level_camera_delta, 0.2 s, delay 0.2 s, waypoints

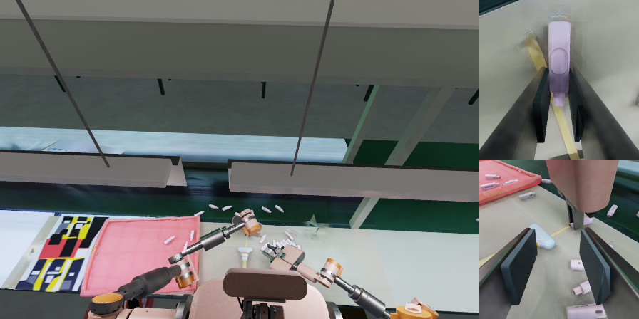R 134 1136 511, -67 41 62, 68 -1 74, 33. L 55 1227 639, 8 98 19, 93 0 -36, 13. Camera 1242, 0 72 69, 100 -1 0

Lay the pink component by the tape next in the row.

R498498500500500500501 L497455499501521499487
